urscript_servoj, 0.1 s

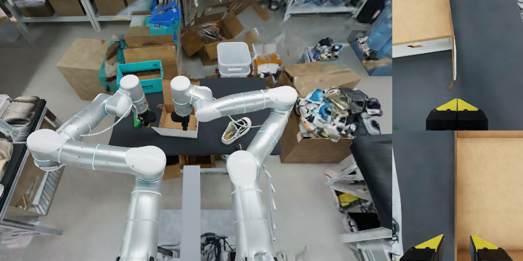R joints -18 39 11 131 -85 9 101, 621 74 120, 1 1 -100, 99 -11 1, 30. L joints 104 88 12 110 81 17 -5, 655 344 97, 0 1 -100, -97 26 0, 0. Camera -117 -18 1266, 53 2 -85, 0 -100 -2
servoj([-0.3128, 0.6728, 0.1920, 2.2842, -1.4758, 0.1586, 1.7585]) # right
rq_move(166) # right
servoj([1.8137, 1.5402, 0.2106, 1.9235, 1.4142, 0.3032, -0.0895]) # left
rq_move(255) # left

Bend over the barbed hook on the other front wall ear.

servoj([-0.3140, 0.6688, 0.1773, 2.2869, -1.4845, 0.1695, 1.7630]) # right
rq_move(165) # right
servoj([1.8072, 1.5375, 0.2193, 1.9191, 1.4218, 0.3091, -0.0896]) # left
